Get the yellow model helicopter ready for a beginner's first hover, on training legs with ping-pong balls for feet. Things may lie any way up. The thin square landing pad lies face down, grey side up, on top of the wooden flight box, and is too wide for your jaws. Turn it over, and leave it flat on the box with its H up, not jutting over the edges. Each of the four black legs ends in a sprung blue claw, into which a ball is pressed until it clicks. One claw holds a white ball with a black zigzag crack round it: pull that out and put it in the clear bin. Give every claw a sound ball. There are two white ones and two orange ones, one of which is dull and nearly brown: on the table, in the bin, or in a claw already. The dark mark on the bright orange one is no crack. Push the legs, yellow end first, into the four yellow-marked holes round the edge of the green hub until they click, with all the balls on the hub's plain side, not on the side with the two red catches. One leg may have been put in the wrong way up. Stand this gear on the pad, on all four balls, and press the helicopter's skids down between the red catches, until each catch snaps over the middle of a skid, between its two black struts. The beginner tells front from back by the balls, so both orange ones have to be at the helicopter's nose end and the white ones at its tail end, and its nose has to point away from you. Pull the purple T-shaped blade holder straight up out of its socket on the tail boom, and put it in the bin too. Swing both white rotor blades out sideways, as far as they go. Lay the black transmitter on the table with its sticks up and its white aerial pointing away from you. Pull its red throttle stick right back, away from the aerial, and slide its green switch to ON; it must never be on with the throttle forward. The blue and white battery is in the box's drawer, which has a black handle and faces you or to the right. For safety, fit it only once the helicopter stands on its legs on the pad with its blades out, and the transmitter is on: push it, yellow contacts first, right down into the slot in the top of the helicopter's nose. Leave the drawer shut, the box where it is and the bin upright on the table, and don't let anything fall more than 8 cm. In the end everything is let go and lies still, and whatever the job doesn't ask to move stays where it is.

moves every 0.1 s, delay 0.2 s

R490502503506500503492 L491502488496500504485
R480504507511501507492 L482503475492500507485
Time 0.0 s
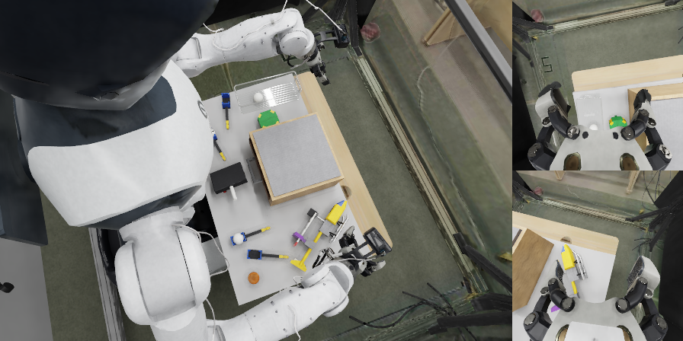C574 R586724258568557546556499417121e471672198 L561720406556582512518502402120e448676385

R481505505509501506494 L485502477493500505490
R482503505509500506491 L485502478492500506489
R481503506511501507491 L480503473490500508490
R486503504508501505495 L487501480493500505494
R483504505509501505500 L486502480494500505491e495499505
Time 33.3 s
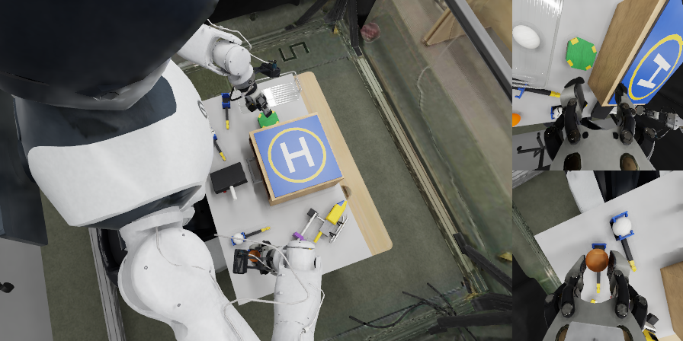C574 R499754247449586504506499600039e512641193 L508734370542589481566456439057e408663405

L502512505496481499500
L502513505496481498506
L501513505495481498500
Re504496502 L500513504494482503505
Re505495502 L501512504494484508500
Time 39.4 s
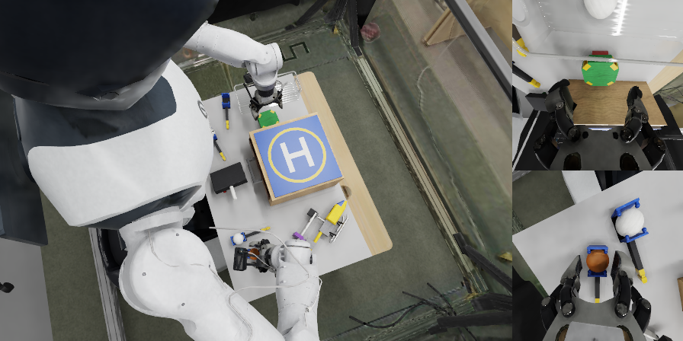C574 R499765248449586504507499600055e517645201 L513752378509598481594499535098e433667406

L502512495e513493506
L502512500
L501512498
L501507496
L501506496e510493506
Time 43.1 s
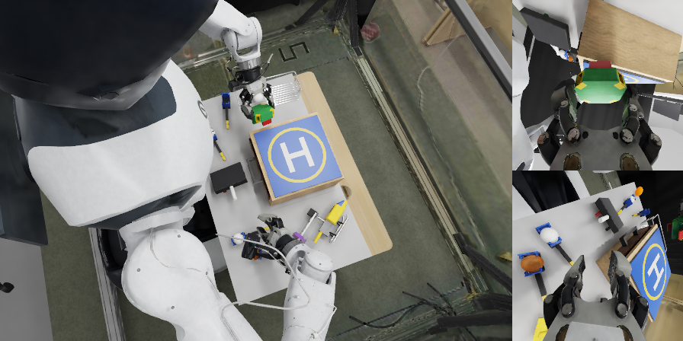C574 R505734278445555563529441576042e514638194 L506721359526563427585521549082e421644423

R498485526517505505500 L493488469482493498490
R498485526517505504494 L493490467482493498490
R497485526517505504500 L492492467482494499490
R497485526517505505494 L492492468482494499490
R497485526517505505500 L492494470482494498490
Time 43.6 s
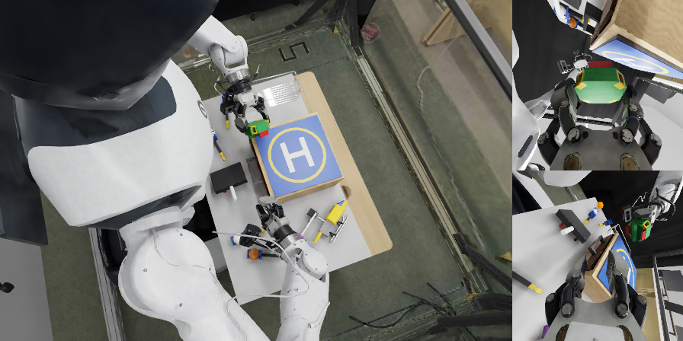C574 R504725293450526582540423549034e514645197 L502715342537535414580535549082e417648420

R497487525515504504494e495522510 L492495473484494499490
R497489521512503503495e495520509 L494497479486495500490e500512491
R499490517511504503500 L496497484489496499490e502510493
R499496508506502502500 L498500492495498499490
R498498506504501501500 L499499494495498500490
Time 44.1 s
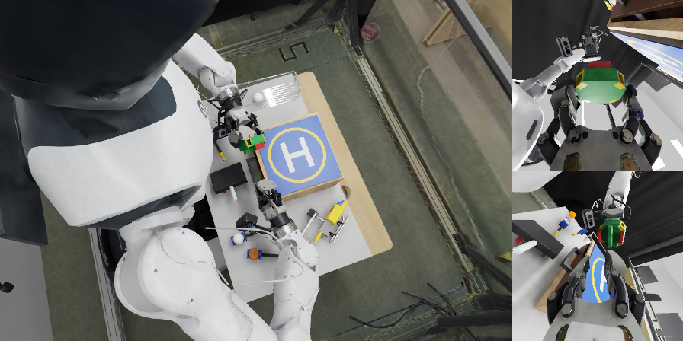C574 R504717305455500589548416524026e513653202 L499711330545510411577545545082e415655415

R500495508505502501500 L499499495495498500490
R499495509505501502500 L498499493495498500490
R499497506504501501500 L499499495495498500490
R500497505504501501500 L499499496496498500490
R500497505504501501500 L499499496496498499490
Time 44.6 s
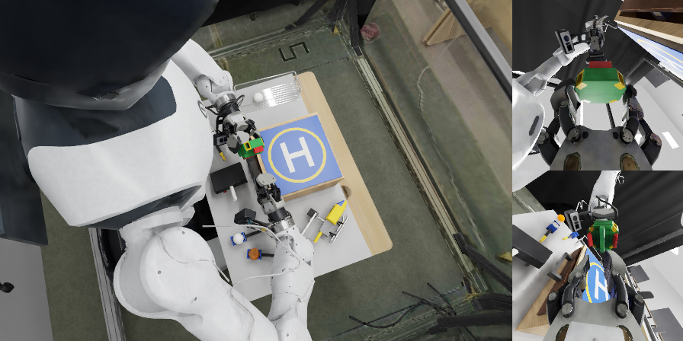C574 R503715309457492590550415516026e513657205 L498710326548502412576548543082e415658413

R500497506504501501500 L499499496496498499490
R499497505503501501500 L498500496496499500490
R499499503 Le503500501
Le504498502
L502500502
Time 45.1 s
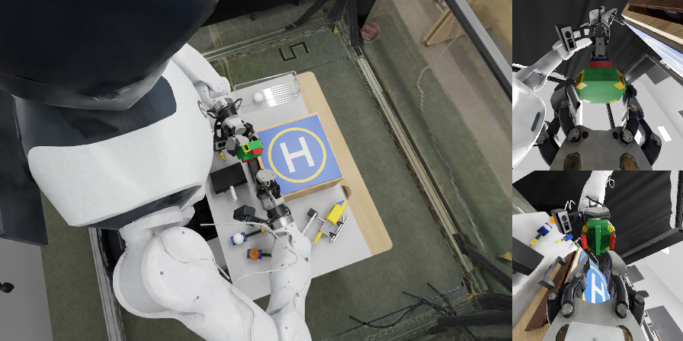C574 R503713312459486590552415510026e512659207 L497710324550496413576551541082e414660411

L503500503
L503500503
L502500503
L501500502
L501500501
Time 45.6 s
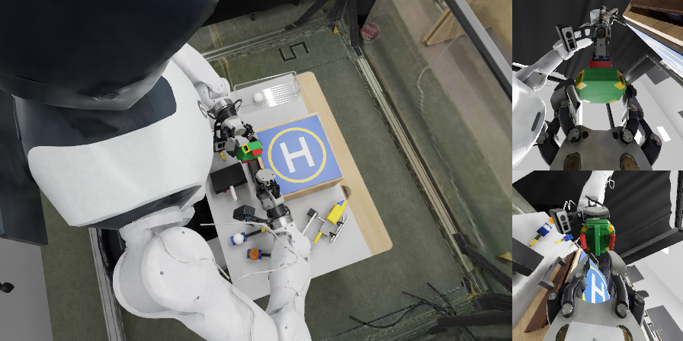C574 R503713312459486590552415510026e512659208 L497710324550496413576550541082e415660411

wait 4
R495498509
R490496516500501500500
R489494513
R491496510
R492498511
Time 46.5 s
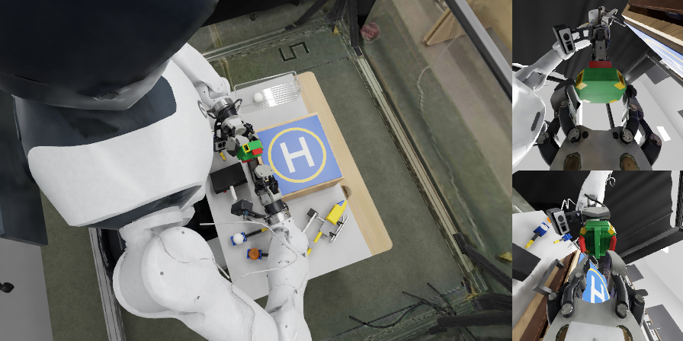C574 R501712316460486591552415510026e512660208 L497710325550496413576550541082e415660411

R492497511
R495498506
R496499505
R496499506
R495498507
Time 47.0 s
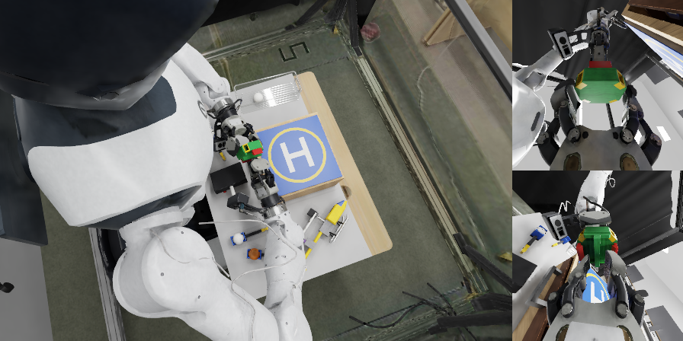C574 R499712320460486591552415510026e513661210 L497710325550496413576550541082e415660411

R495498507
R495498507
R496498504
R497499502500499500474
R498500500499500500474
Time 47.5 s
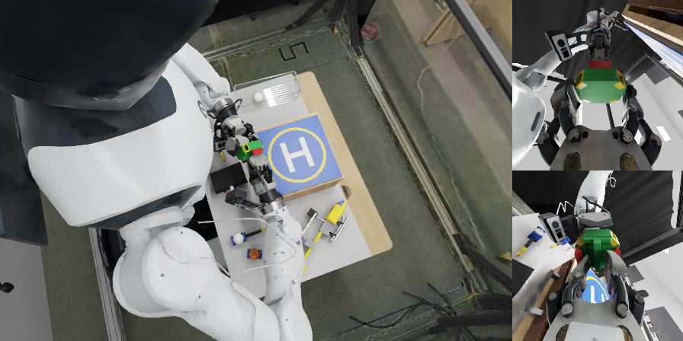C574 R497711323460486591552415510020e513662211 L497710325550496413576550541082e415660411

R499500500499500500487
R499499500500499500491
R499499500500499500491
R499499499500500500491
R499500499
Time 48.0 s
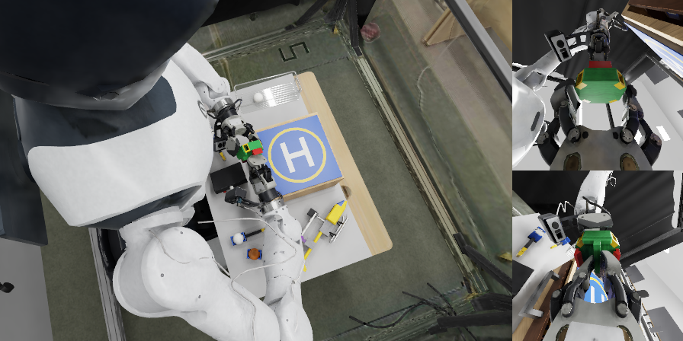C574 R497711324460486591552415510010e513662211 L497710325550496413576551541082e415660411

R499500500
hold
hold
L500500500501500500517
L500500500501500500517
L500500501500500500514
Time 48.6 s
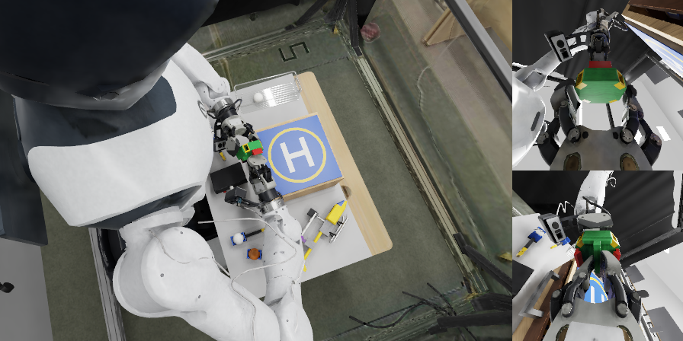C574 R497711323460487591552415510010e513661211 L497710324550496413576550542084e415660411

hold
hold
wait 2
R507491490 L493501512
R513483479 L487501524
R519480475 L484504528
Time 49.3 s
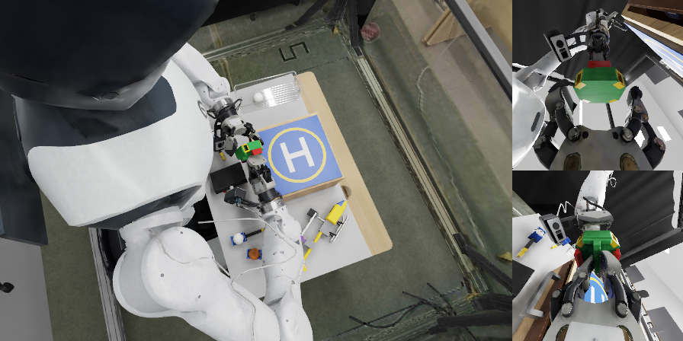C574 R497710322460486590552416510010e513660209 L496709326550495413576550541098e415659412

R519479476 L486505520503502497500
R519478476 L488506513505505493500
R519480476 L491505511505506493500
R518480476 L496504508506506492494
R519479475 L498504504507507491494
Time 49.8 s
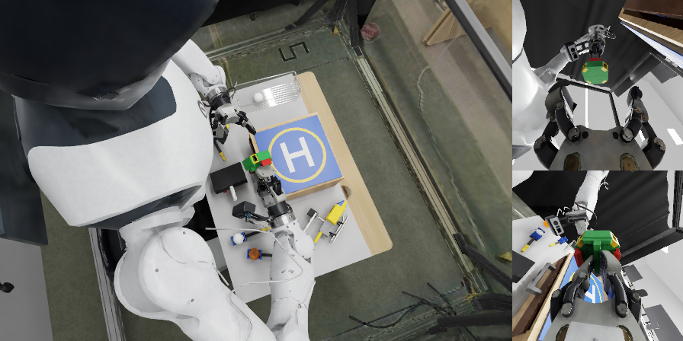C574 R505700310460486591552415510010e512651200 L490711336544497410582542539098e414655415

R519479476 L499503502506507491500e513498504
R519479476 L499503500505507491500e514498504
R518479476 L497505500506508491500
R518480477 L498504500506507491500
R518479476 L498503500506506491500
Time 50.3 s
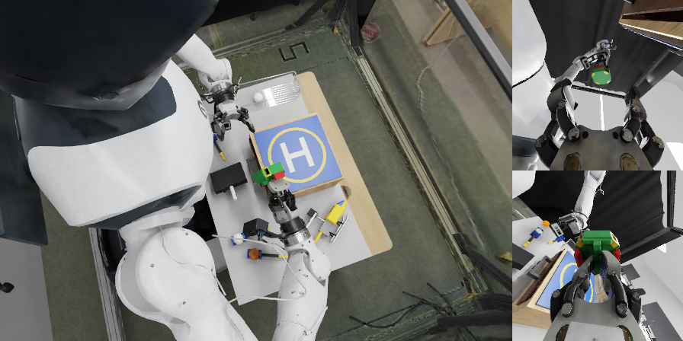C574 R513690297460486591553416510010e509642191 L488713337532501405592523531092e418654417

R519478475 L497504500506507491500
R518480476 L497504500505507491500
R511488486 L497504500506508489493
R506496495 L496505500508510488493
R502499499 L496505501508511487495
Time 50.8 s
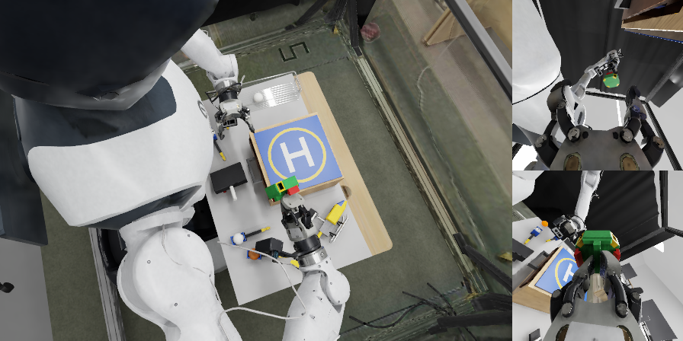C574 R520681287460486591552415510010e506635186 L486715338520508402598503520090e422654417

R502499499 L496504501508511486500
R502499499 L496505500508511486500
R502499499 L495504500507512486500
R502499500 L495504500507512487493
L495504500507512487493
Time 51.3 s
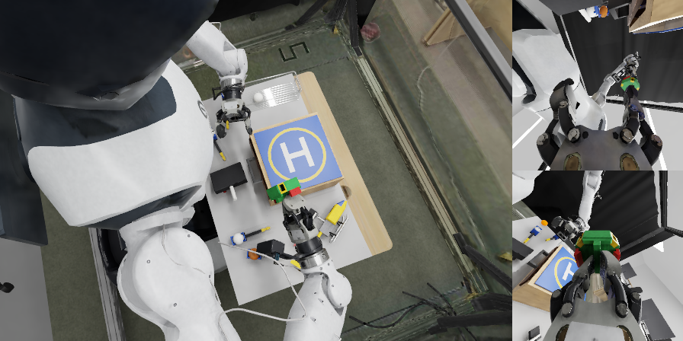C574 R521681287460486591552415510010e505635186 L484718339503521402597476498085e426652418

L494504500506512486500
L494504500506512486500
L494504500507512487500
L494504500507512487500
L493505501506513487493
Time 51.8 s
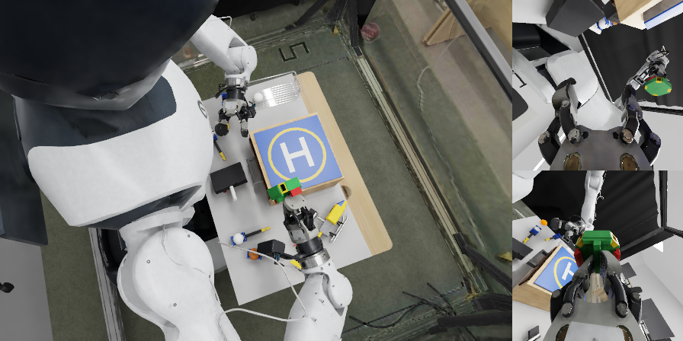C574 R521680287460486591552415510010e505635186 L481721340489535407585455473079e430650420

L493505502506513487493
L493505501506513487495
L492505501506513487500
L492505502507513488500
L493505502507514488500
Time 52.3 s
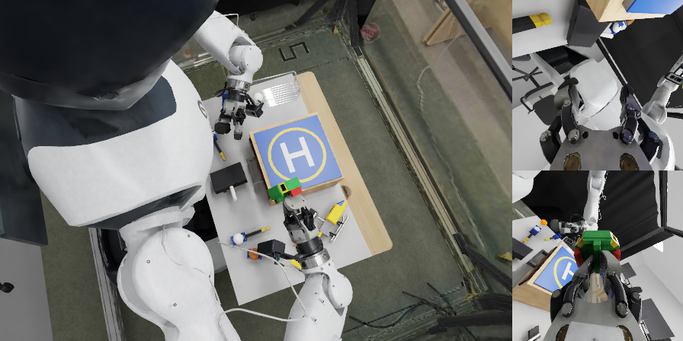C574 R521680287460486591552415510010e505635186 L477724342478550416564442449072e433648421

L493506501506514488493
L493506501506514488493
L492506501506514488500
L493506502505514488500
L492506502505515489493
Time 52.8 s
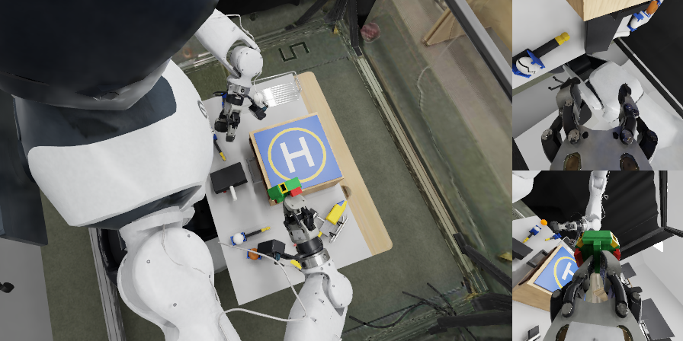C574 R521680287460486591552415510010e505635186 L474729344472567431531439428066e435646422

L492507502506515489493
L492507501506515489495
L492507500506515490500
L492507500506515490500e501503498
L492507499505516490500e500504498
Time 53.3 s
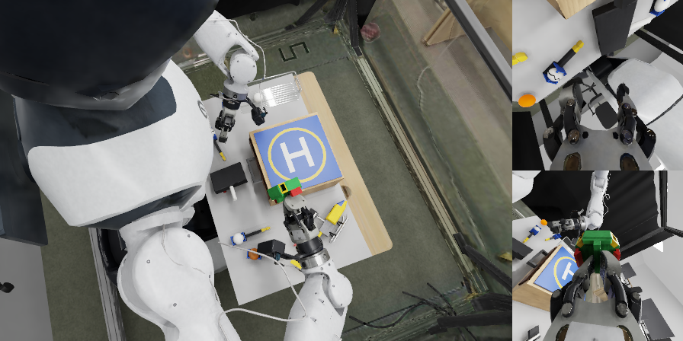C574 R521680287460486591552415510010e505635186 L471733346470579447502444417059e436644422

L490508498505516490493
L490509499505516490493
L491509499505516491500
L493509500505516491500
L492510499505516491493
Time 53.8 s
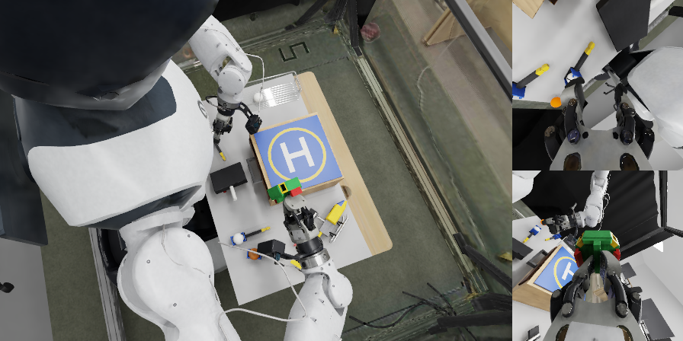C574 R521680287460486591552415510010e505635186 L468738348474590465468458415053e437645422

L491510499506516491493
L491511499506516491500
L492512499506516491500
L492513499506516492493
L492513498505516492493
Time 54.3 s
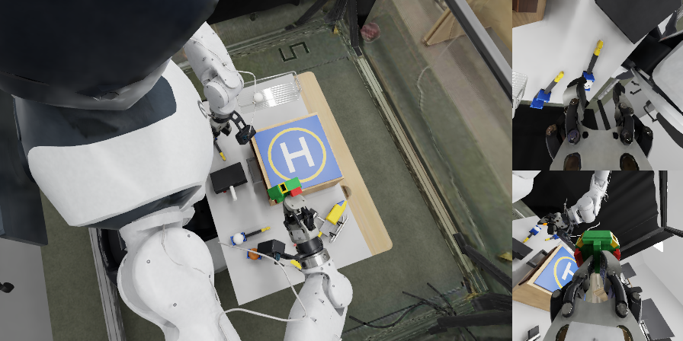C574 R521680287460486591552415510010e505635186 L466744350483597483439476425046e440647420

L493514499505514492495
L493513498505512493500
L493510497504510495500
L493509497502508497493
L495508498502507497493
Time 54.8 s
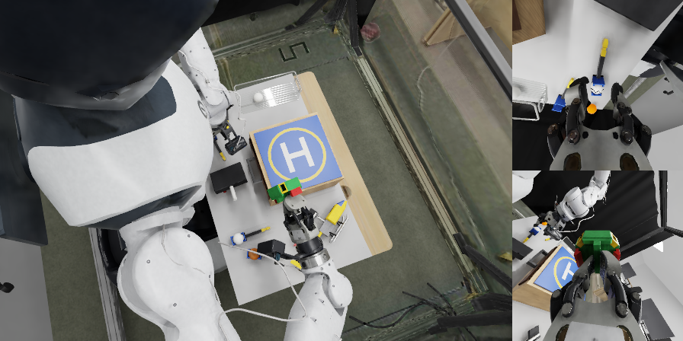C574 R521680287460486591552415510010e505635186 L464750351495600496420494440039e442650418

L495508499502506497500
L495508499502506498500e497507496
L495508499502506497500e497508496
L496506498502504498500
L496503498
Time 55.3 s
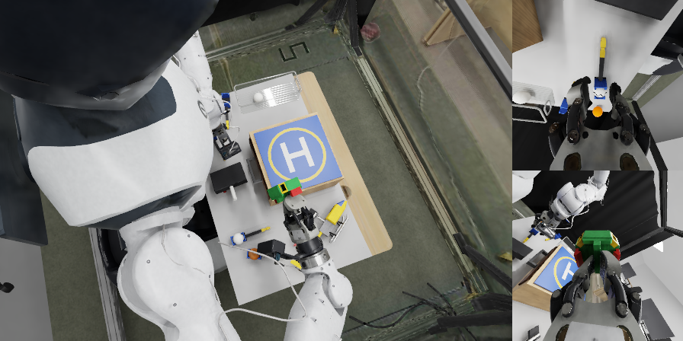C574 R521680287460486591552415510010e505635186 L464754351502600500414502449033e443652417

L498501498
L498501499
L498501499
L498501499
L498501499
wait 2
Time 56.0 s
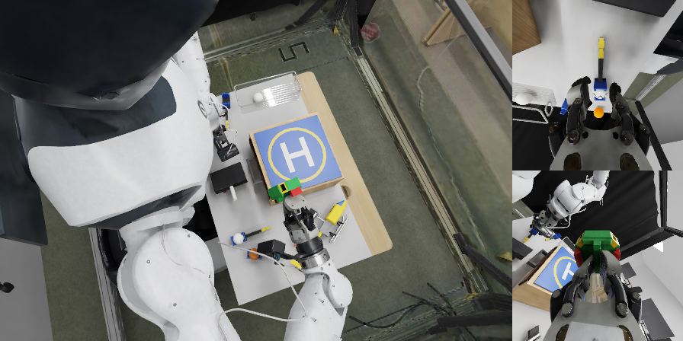C574 R521680287460486591552415510010e505635186 L463755350502600501413502450033e443653416

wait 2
L500511499
L501519498
L499515499
L499513500
L500513500
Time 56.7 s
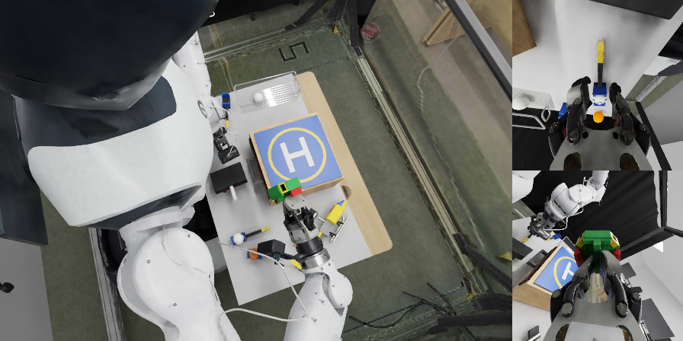C574 R521680287460486591552415510010e505635186 L463760350502600501413502450033e443655414

L500512501
L500507500
L499506500
L499507499
L499507500
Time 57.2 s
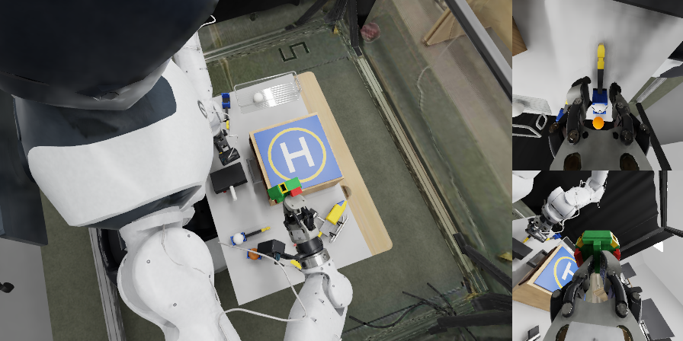C574 R521680287460486591552415510010e505635186 L463765350502600501413502450033e444657412

L500507500
L500507500
L500506500
L500503500500500500467
L500501500500500500467
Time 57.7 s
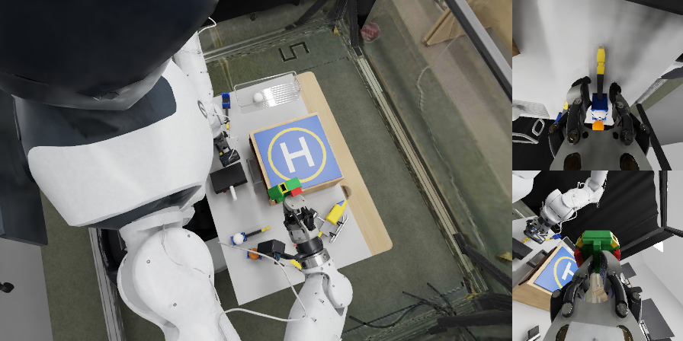C574 R521680287460486591552415510010e505635186 L463768350502600501413502450033e444659411

L500500500499501500481
L500500500499500500492
L500500500500500500492
L500500500500500500492
hold
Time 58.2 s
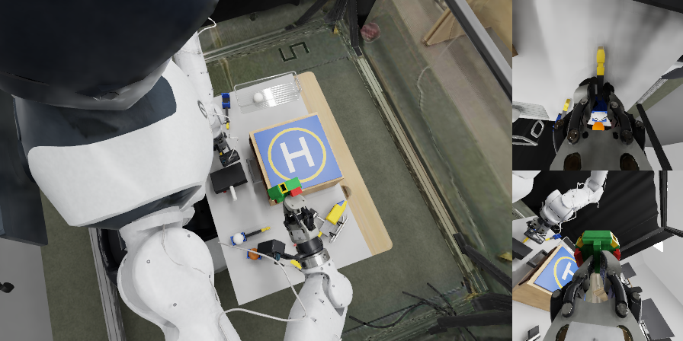C574 R521680287460486591552415510010e506635186 L463768350502600500413502450009e444658411

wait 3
R497498507503501506491 L500485500
R494496514506501511491 L500470500
R491498513505500510491 L502471500
R492498512505500510491 L508471497495500499492
R492496513506501511491 L513467495492500499492
R491497513506500510491 L516468496492500498492
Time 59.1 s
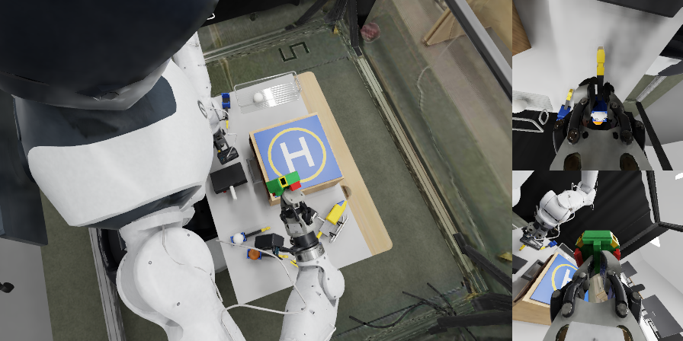C574 R520678292465474590564423503010e507639189 L463758349501600498413500451009e442654415

R490497514506500510491 L517469494490501498492
R491496515506501511491 L519468494488501498492
R491497513505501511491 L520470495489500498492
R491497514506500511491 L520470495489501498492
R491496515506500511491 L520468493488501498492
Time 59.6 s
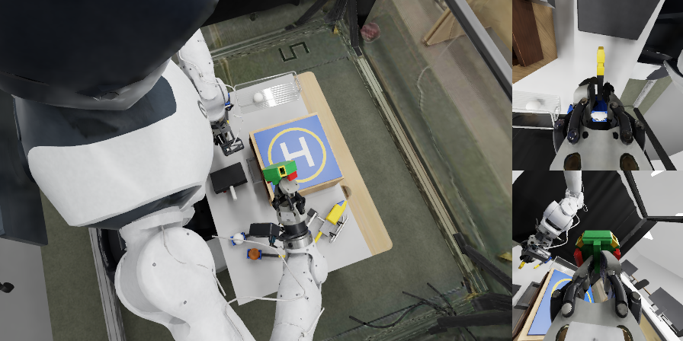C574 R516676299474459587577436494010e509645193 L470742346503598479412492453009e439644422

R491497513506501510491 L520471495489500497492e488486508
R491496513506501510491e494518507 L520471495489501497492e488488506
R490496515506500512491e493520508 L519469494487501499492
R492495514506501511491 L519470494488500498492
R492496514506501510491 L520471496490500497492
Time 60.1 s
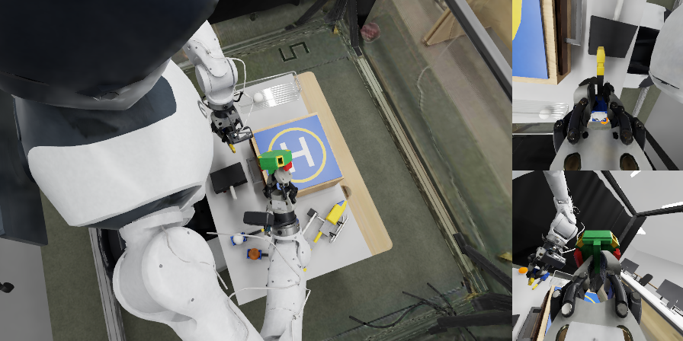C574 R513674306484446583587453486010e508653197 L478727341503590456411483458009e434637426

R492495514507501511491 L519469495488501498492
R492495513506500510491 L519470495489501498492
R494498507503500506491 L520472497490500498492
R497499502e494506500 L520469495488501498492
L520472497489500498492
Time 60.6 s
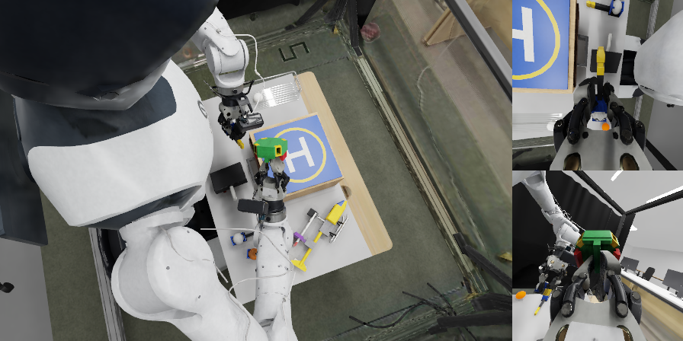C574 R510672312495437578593469481010e507659202 L486713337504579438410477464009e432632428

L519474497491500498492
L516476496492501499492
L514479496493500498492
L512483496494500498492
L507488498496500499492
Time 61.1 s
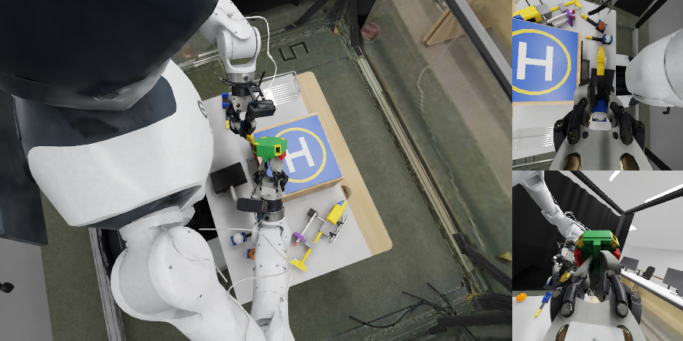C574 R510672312496437578594470481010e505661201 L494700334505566425409472469009e433630428

L507491497
Re494504498 L506491495
Re493504498 L505491495
L504492495
L504493495
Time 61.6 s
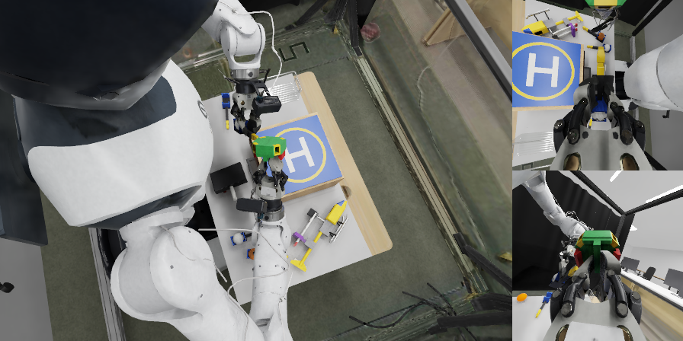C574 R510672312495437578594470481010e505661201 L496696333506564423409472470009e435630428

L504492495
L504492495
L503494497
L501497498
L501498499e499504499
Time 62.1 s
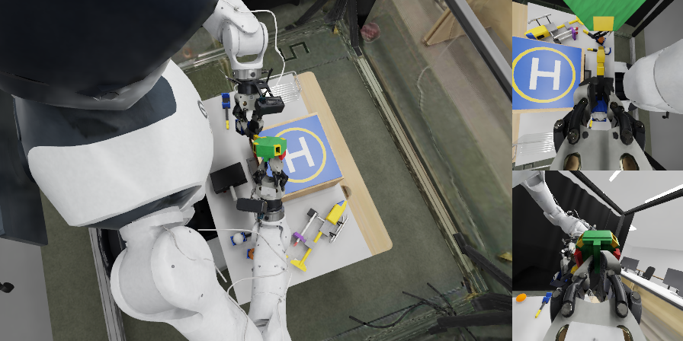C574 R510672312495437578594470481010e504661201 L498693331506564423409472470009e436630428

L501498499
L500498499
hold
hold
hold
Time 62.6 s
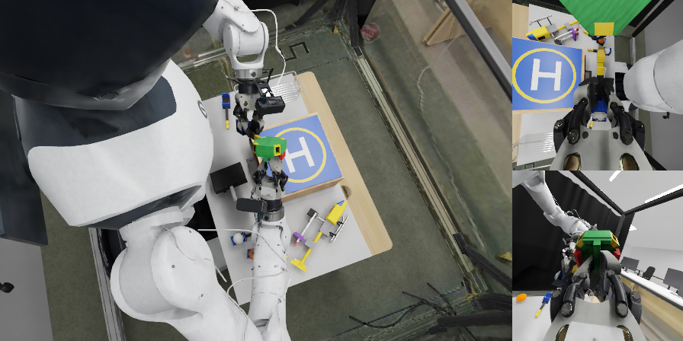C574 R510672312495437578594470481010e504661201 L498693331506564423409472470009e436630428

hold
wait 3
L500497499
L500495499501499500492
L501495500
L503495499
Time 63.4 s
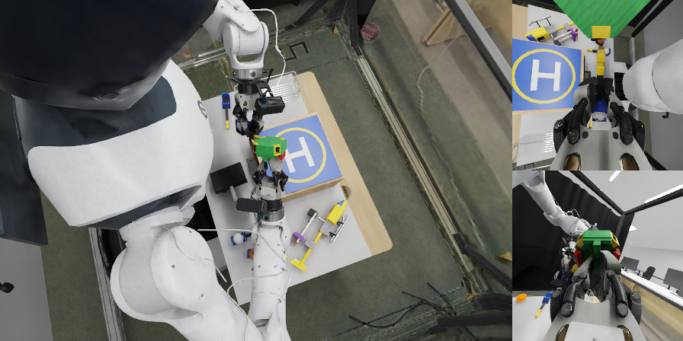C574 R510672312495437578594470481010e504661201 L498692330506564423409472470009e436630428

L504495498
L504495497
L504495497
L504495497
L504494496
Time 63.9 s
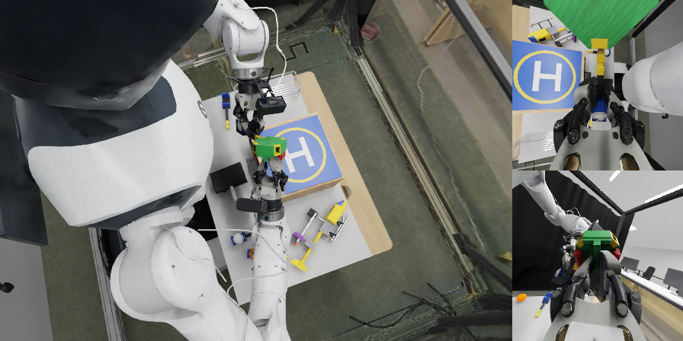C574 R510672312495437578594470481010e504661201 L499690329506564424409472469009e437630428

L504495497
L504495497
L504494495
L504493494
L504493493
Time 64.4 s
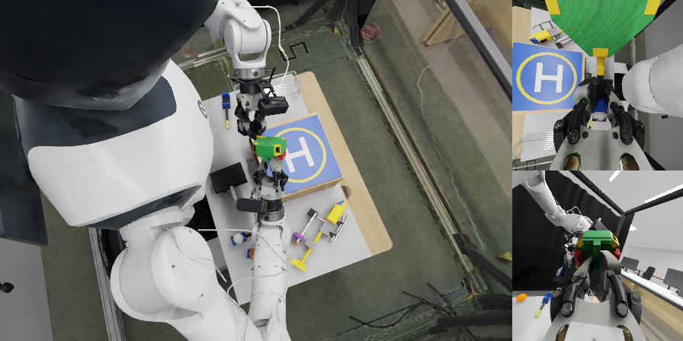C574 R510672312495437578594470481010e504661201 L500688328506565424409472469009e439630427

L504494495
L503494495
L503494495
L503494495
L503494495
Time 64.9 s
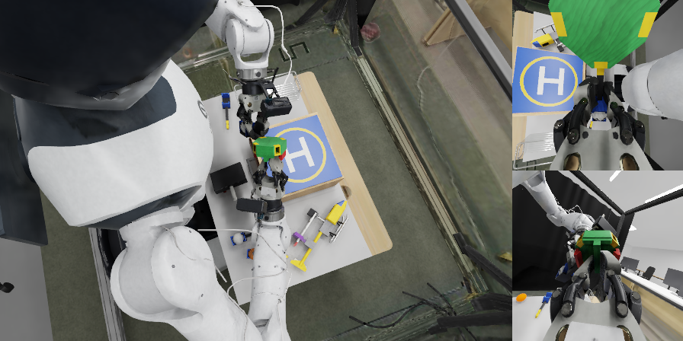C574 R510672312495437578594470481010e504661201 L501686326506565424409472469009e441630427

L503494495
L503494495
L503494495
L502497497
L502497497
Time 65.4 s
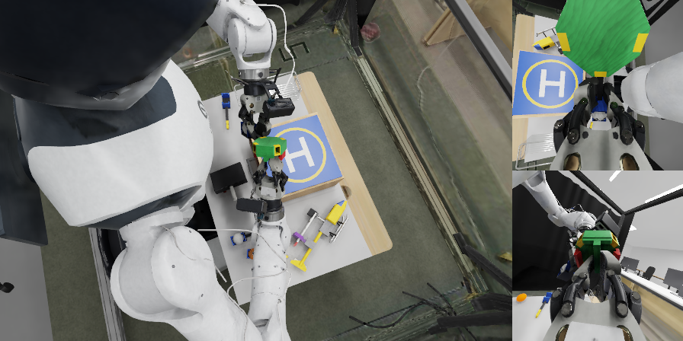C574 R510672312496437578594470481010e504661201 L503684324506565424409472469009e442630427

L500500500
L500500500500500500492
hold
hold
hold
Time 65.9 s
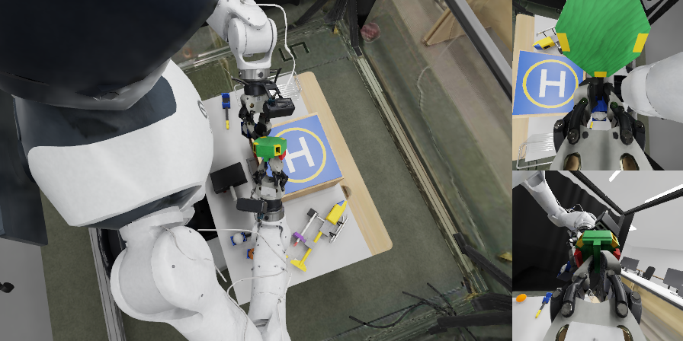C574 R510672312496437578594470481010e504661201 L503684324506565424409472469009e443630426

L501500499500500500523
L501500499500500500523
L500500500500500500518
hold
hold
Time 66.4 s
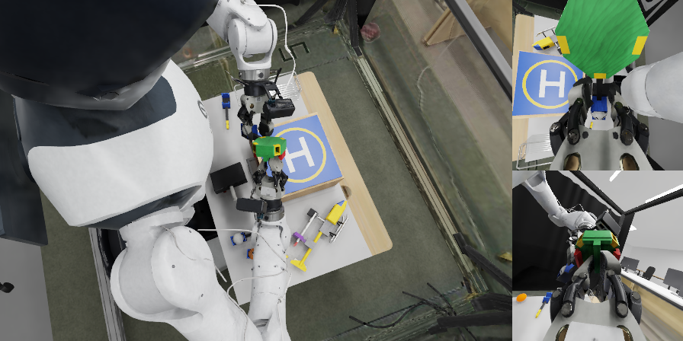C574 R510672312495437578594470481010e504661201 L503683324506565424409472469031e442629427

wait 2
L500490512
L499480523
L501480524
L500480524
L499478526
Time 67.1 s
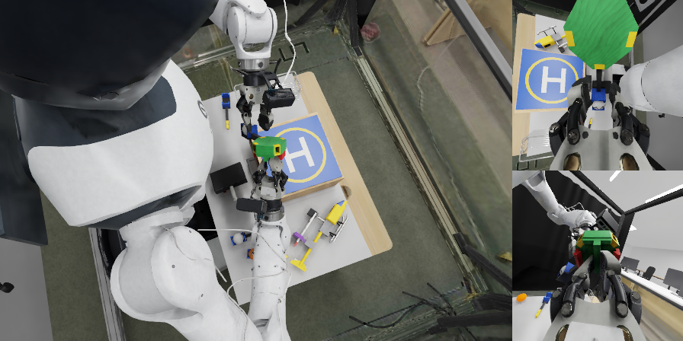C574 R510672312495437578594470481010e504661201 L502678331506565424409472469032e439626428

L501482522501500500500
R507493496499500504491 L503492512500500505513
R512487493499500508491 L504499505499500508513
R512485492499500507491e493492486 L504502502499501507508
R507491496500500504491e493497491 L502501501499501504500
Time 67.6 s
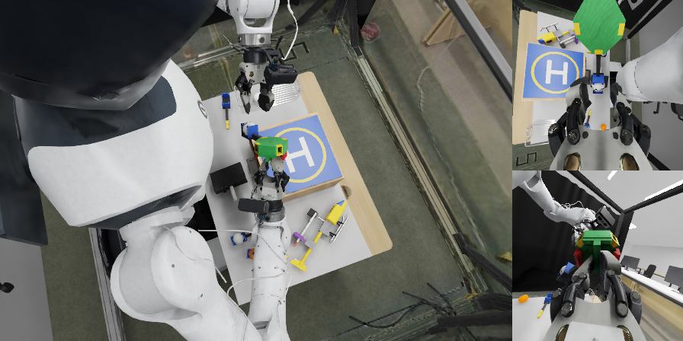C574 R512670311499438578595476482010e503660199 L502671339501564423411465469043e435622429

R505494495500501503491 L501501501499500503514
R505494496499501504491 L501501501499501504514
R506493496499500504491 L501501501499501504509
R505494496499500504491 L502501500500500503500
R505494497499500503491 L501501500500500503500
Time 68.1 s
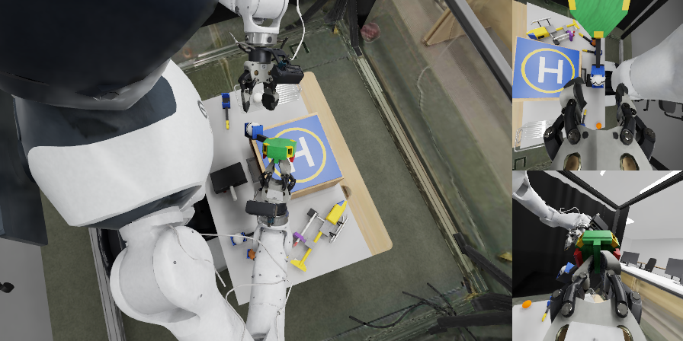C574 R516666309504439579597483482010e502657195 L502672339496562422414458471058e438622429

R504494497500500503491 L501500500500501503500
R504494497 L501501501500501503500
R504496498499500502491
R503497499
R500498499
